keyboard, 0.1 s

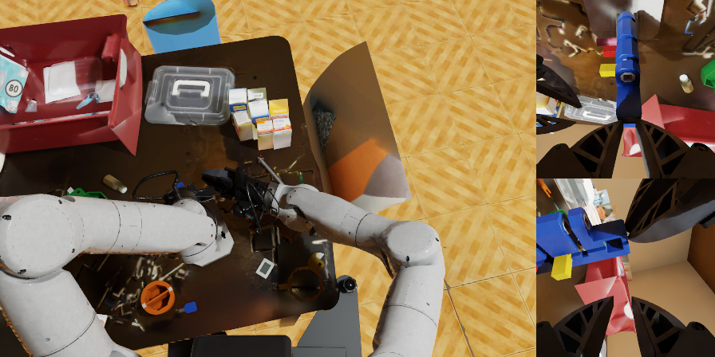R -165 1009 425, -94 0 33, 8 -97 22, 19. L -229 977 372, -27 75 61, -92 0 -40, 22. Camera 1194, -1 92 38, 100 1 0

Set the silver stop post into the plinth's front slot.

R> x1 L> z5
